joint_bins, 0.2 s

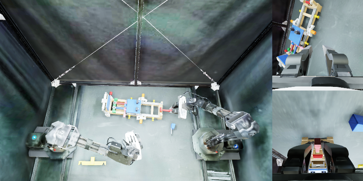R joints -62 -6 53 47 35 88, 211 -240 60, 3 49 -87, -100 9 1, 13. L joints -16 20 -10 39 81 141, 1 -14 197, 59 -19 -78, -79 -32 -52, 24. Camera -215 28 1236, 44 -2 -90, 1 -100 3

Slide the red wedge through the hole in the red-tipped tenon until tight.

130 129 127 128 127 130 0 128 128 128 128 128 128 104
